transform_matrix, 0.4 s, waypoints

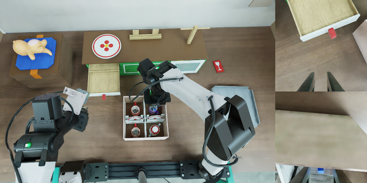R 269 -57 89, -13 0 -99, 7 -100 -1, 22. L 228 221 197, 56 -18 -81, -35 -94 -3, 13. Camera 68 28 791, 35 -1 -94, -3 -100 0
right matrix: 0.989 0.067 -0.133 0.269 0.068 -0.998 0.003 -0.057 -0.132 -0.012 -0.991 0.089; gripper: 0.022
left matrix: 0.751 -0.353 0.558 0.228 -0.303 -0.935 -0.183 0.221 0.586 -0.032 -0.809 0.197; gripper: 0.013

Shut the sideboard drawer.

right matrix: 0.994 0.105 -0.024 0.276 0.106 -0.993 0.052 -0.057 -0.018 -0.054 -0.998 0.143; gripper: 0.023
left matrix: 0.769 -0.139 0.624 0.239 -0.115 -0.990 -0.079 0.189 0.628 -0.011 -0.778 0.146; gripper: 0.007
